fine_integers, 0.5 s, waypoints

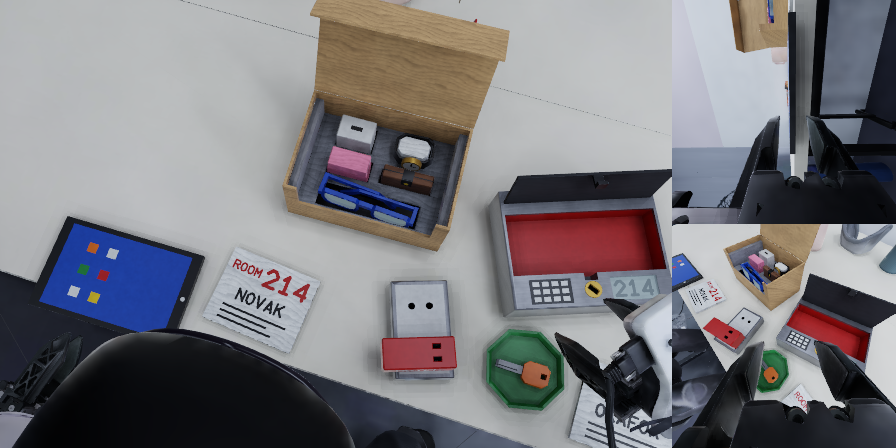R 248 -219 128, 49 61 -62, 78 -63 -1, 52. L 77 260 3, 98 -20 0, 1 1 -100, 27. Camera 96 -36 669, 29 10 -95, 33 -94 0
24836,-21912,12837,-22820,-10852,-10976,5162,7683,25958,300,-10982,13530,-13470,2698

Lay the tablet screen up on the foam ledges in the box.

24840,-21919,12838,-22836,-10849,-10979,5232,10195,25345,316,-10892,13731,-13647,2764
